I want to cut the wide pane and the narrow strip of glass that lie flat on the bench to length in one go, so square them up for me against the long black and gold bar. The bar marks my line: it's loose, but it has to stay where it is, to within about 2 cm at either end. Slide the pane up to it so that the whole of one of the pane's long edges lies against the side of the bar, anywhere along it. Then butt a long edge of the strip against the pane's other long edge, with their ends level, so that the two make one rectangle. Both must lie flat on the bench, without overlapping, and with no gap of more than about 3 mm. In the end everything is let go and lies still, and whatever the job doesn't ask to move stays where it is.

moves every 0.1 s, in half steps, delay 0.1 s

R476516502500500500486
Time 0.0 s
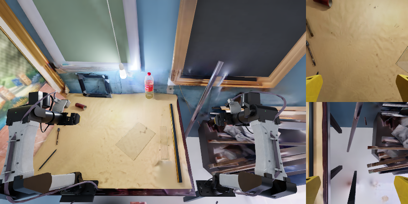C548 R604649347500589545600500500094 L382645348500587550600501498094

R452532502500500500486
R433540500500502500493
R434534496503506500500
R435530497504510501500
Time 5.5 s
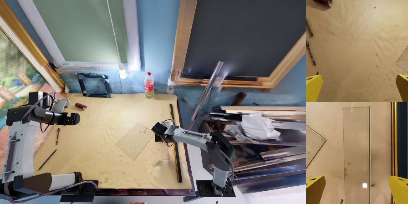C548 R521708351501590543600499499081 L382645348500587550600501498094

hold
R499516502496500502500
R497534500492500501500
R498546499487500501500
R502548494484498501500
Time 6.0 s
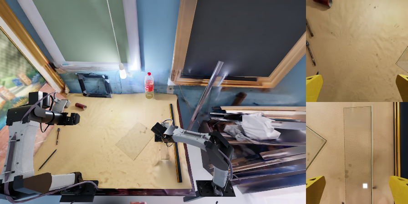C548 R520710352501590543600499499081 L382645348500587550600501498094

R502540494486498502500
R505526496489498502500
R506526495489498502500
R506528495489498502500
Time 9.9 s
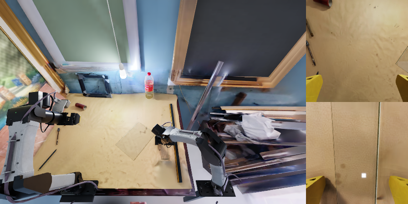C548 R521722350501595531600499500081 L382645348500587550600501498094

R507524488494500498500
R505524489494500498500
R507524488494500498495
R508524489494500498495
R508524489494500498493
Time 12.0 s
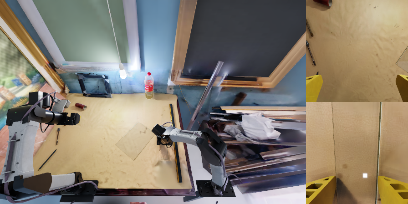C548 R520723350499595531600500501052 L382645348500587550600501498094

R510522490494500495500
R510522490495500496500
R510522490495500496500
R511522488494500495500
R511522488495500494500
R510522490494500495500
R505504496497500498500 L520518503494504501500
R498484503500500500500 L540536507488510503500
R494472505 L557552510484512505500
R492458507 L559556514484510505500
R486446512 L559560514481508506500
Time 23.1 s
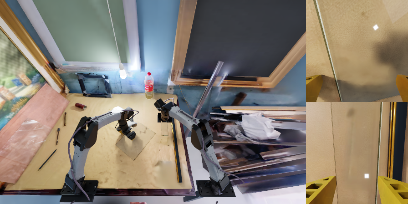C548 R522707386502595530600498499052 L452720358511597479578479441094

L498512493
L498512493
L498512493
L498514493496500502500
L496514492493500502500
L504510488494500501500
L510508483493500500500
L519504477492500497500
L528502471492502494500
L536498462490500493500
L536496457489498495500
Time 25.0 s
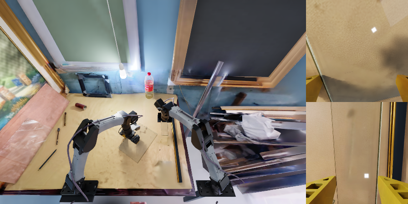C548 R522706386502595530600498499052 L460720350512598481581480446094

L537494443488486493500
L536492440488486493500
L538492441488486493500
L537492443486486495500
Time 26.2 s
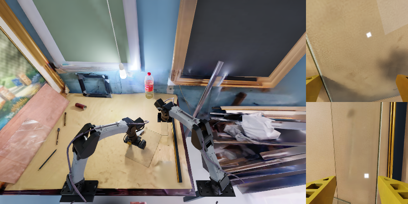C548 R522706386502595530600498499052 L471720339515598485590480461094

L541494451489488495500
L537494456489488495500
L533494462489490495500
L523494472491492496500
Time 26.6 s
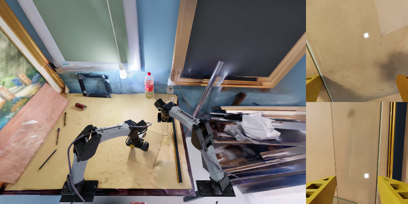C548 R522706386502595530600498499052 L476720334516597484591479465094

L519496481492492497500
L521496481494492498500
L527496477495492496500
L528496478495492496500
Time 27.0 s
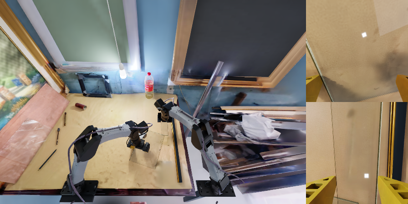C548 R522706386502595530600498499052 L478720332517597483592478469094

L522496484495494496500
L517496487495496496500
L515496489
L514496491
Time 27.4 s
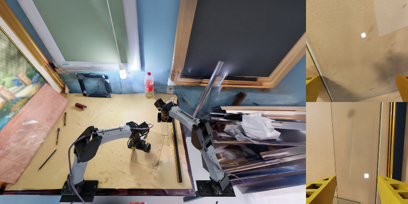C548 R522706386502595530600498499052 L479720331517597483593478471094

L514496491
L514496491
L514496491
L514496491
L514496491
L513496492
L509496494
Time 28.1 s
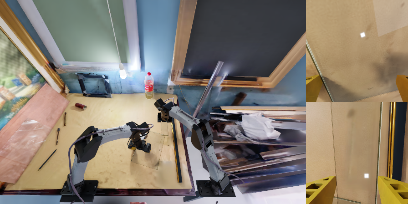C548 R522706386502595530600498499052 L480719330518597482593477472094

L506498499
L503498502
L503498502
L503498502
L503498502
L503498502
L503498502
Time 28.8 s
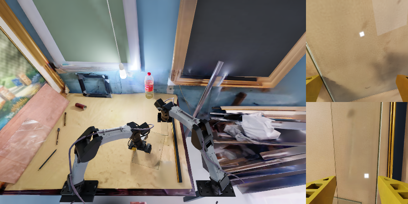C548 R522706386502595530600498499052 L481719330519596481593477472094

hold
hold
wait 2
L505510496502496504500
L508522489501490508500
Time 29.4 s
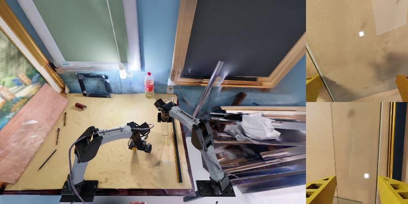C548 R522706386502595530600498499052 L481719330519596481593476472094

L511522488501490508500
L511520488501490508500
L512520487500490507500
L516520485498490506500
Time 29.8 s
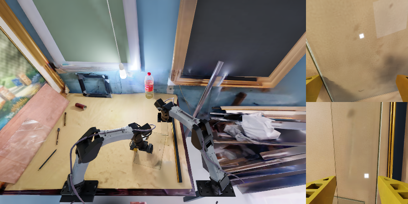C548 R522706386502595530600498499052 L484720329518597484595478476094

L517520483498490506500
L520520483496490505500
L521520481496488505500
L524520480496488505500
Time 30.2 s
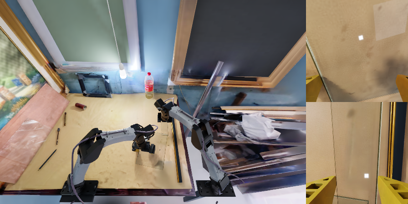C548 R522706386502595530600498499052 L487720328518597486596480480094

L521520481496488505500
L519520481496490505500
L513520485496492505500
L509520487496492505500
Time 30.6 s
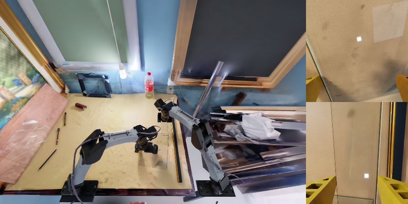C548 R522706386502595530600498499052 L492720327519597488597480485094

L512520487496492505500
L513520485496492505500
L511520485496494505500
L504520488496496505500
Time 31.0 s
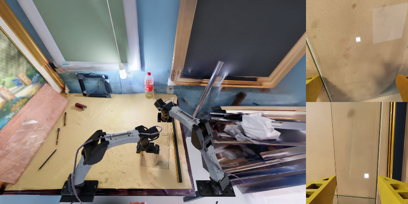C548 R522706386502595530600498499052 L495720326519598488597480488094

L497520490496498505500
L494520491
L494520491
L494520491
L494520491
L494520491
L494520491
L498522489498498506500
L499524487497498508500
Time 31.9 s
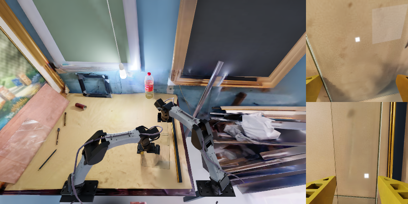C548 R522706386502595530600498499052 L495720326519598488597480490094

L505524486497496508500
L507524488497496508500
L511524485498494506500
L513524485498492506500
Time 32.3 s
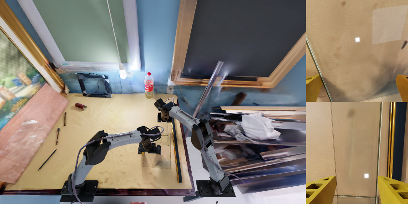C548 R522706386502595530600498499052 L497720326518598489598481491094

L518524486498490506500
L517524487498490506500
L513524489498490506500
L509524491498492506500
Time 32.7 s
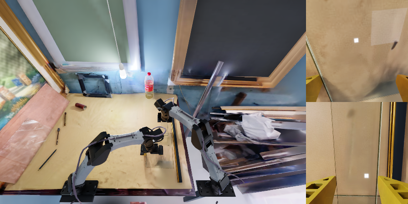C548 R522706386502595530600498499052 L501720325519598490598481495094

L509524491498492506500
L511524491498492506500
L507526490498494506500
L500526493498496506500
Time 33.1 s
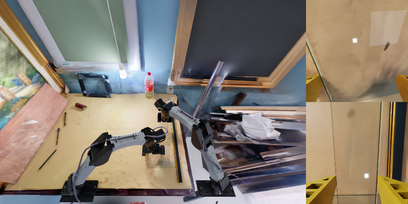C548 R522706386502595530600498499052 L504720324519598490598481499094

L495526494500496507500
L495526494500498507500
L495526494500498507500
L493526492498500506500
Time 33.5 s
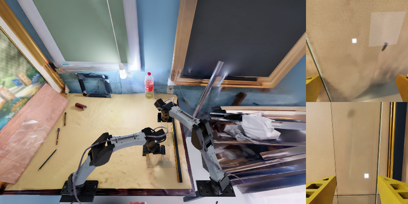C548 R522706386502595530600498499052 L504720324519598490598481500094

L493526492498500506500
L493526492498500506500
L493526492498500506500
L479510505504498505500
L465494514508498503500
L462468512505498504500
L459442512505498506500
L454420516512496504500
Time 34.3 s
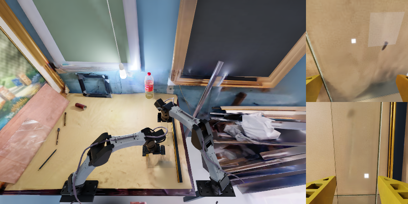C548 R522706386502595530600498499052 L503720323518598490598482500094

L460396528525496493500
L444392536530494492500
L417408539531492498500
L403432541529492504500
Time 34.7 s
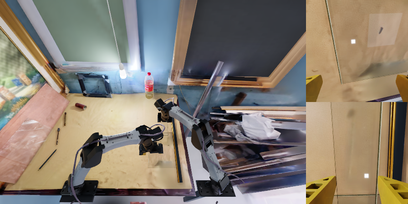C548 R522706386502595530600498499052 L499707322522597494598478500094

L393446545526492504500
L389450550526492504500
L389450547526492504500
R489500487 L388452545526494504500
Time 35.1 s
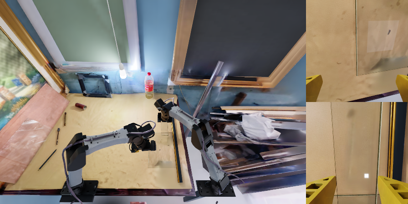C548 R522706386502595530600498499052 L487699325524597502597476500094

R479500475502500501500 L387456543525494506500
R467498464 L385458542522494507500
R451492452506502505500 L385460540522494507500
R443488446508504506500 L382464536521494508500
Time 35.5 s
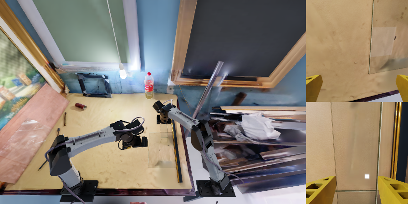C548 R520708382502595530600497501052 L475692329526596509597474500094

R442486443508506506500 L380466532521494508500
R444488444508506503500 L379470530520494510500
R446490446508508503500 L377472529519496511500
R448490445508508503500 L378474528519496511500
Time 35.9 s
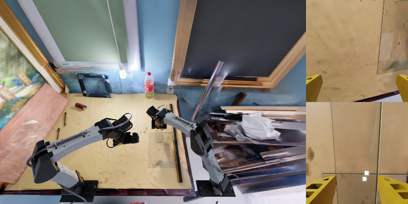C548 R510707372501595533600499502052 L461686333528595516596471501094

R448490442508508503500 L378476525519496511500
R448490442508510503500 L379476520516496512500
R450490443508510503500 L381478517515498511500
R450490443508510503500 L385478515515498511500
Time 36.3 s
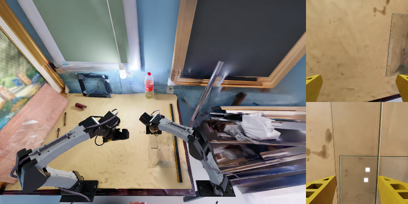C548 R501706361500594535600499502052 L447681337528593523596471501094

R446488446508508506500 L386480511515500511500
R443488449508508506500 L388480507513500509500
R438488450510508507500 L389480506511500508500
R435494453510510507500 L393482504511500508500
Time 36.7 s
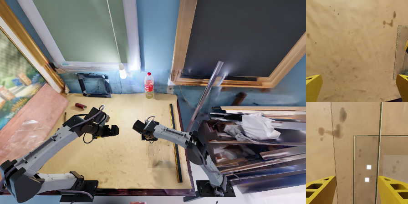C548 R493705350500593537600499502052 L432675341528591530595470502094

R439506455509510504500 L402484502510502510500
R457520471506510499500 L426490496509504509500
R467534478504508498500 L436490496507504508500
R470536483506508499500 L442486495507502508500
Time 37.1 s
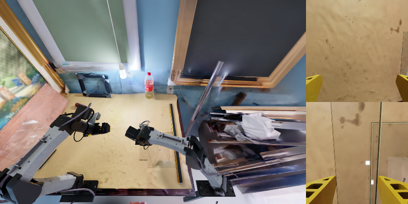C548 R485701342497591541600503501052 L421672343528590533595470501094

R469534485506508499500 L441482496508500506500
R467532484506506499500 L448478497510500507500
R471530486506506499500 L455476497511500505500
R477528491504506498500 L459480495510500507500
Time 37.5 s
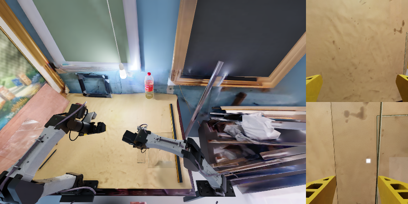C548 R481703339497591542600503500052 L415671344528590534595470500094

R480528493504504498500 L459482495510498507500
R480528493 L462482494508496506500
R480530490 L462482494508496506500
R479532492 L463482493508496506500
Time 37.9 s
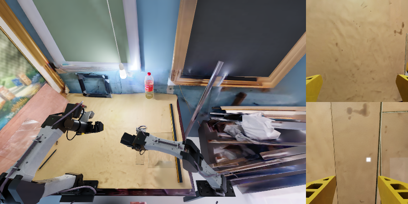C548 R480703337497590543600504500052 L412670345529589536595470499094

R482530494 L467484491507496508500
R488528499502504497500 L473486490505496506500
R490526503504504498500 L475488490505496506500
R490524503 L475490490505496506500
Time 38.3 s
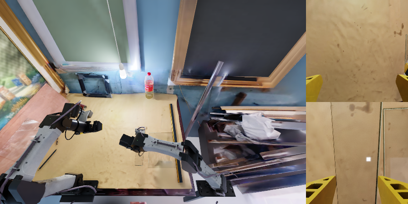C548 R478704336497590544600504499052 L410669345529588536595469498094

R492526501 L477492491504496508500
R490526500 L477490491504494508500
R490526500 L475492490504494508500
R490526500 L475492490504494508500
R492526501 L475492490504494508500
R492526501 L475492490504494508500
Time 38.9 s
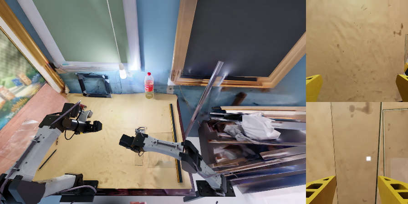C548 R478704336497590544600504499052 L410669345530588537595469498094

R492522501 L475492490504494508500
R492520501 L475492490504494508500
R492520501 L479494492504496508500
R493516500 L484500495502496507500
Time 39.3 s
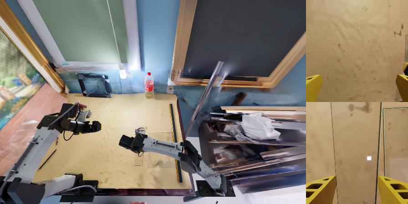C548 R478706336498589545600503499052 L409667344528588538595470498094

R492510501 L490504497
R493508502 L491504499
R493508502 L491506499
R493508502 L494504498
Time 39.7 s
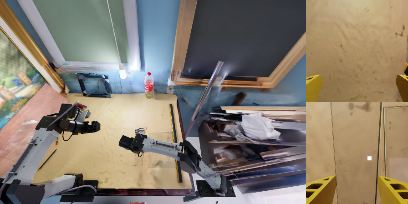C548 R478706336498589545600503498052 L408667344527588539596471499094

R493508502 L494504498
R493508502 L494504498
R493508502 L494504498
R493508502 L494504498
R493508502 L494504498
R494508501 L497504498
R493508502 L497504498
R494508501 L498504499
